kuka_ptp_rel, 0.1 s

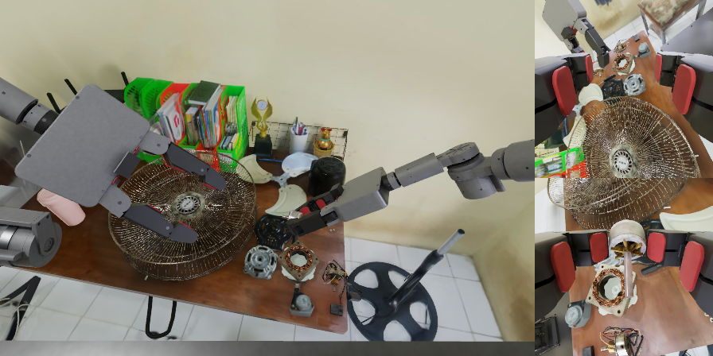R joints 5 82 -67 -59 -143 41 -90, 604 -82 142, 11 73 -68, 83 -44 -33, 34. L joints -145 -84 101 -108 -78 122 58, 478 138 360, 0 -69 -72, -76 47 -45, 106. Torso joints 577. Base. Camera 133 -3 784, 72 1 -70, 0 -100 0

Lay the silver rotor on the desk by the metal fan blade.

R: PTP_REL {A1 -1.86, A2 -0.85, A3 -0.55, A4 1.85, A5 0.00, A6 0.80, A7 -4.76}
R: GRIP(24.3)
L: GRIP(105.6)
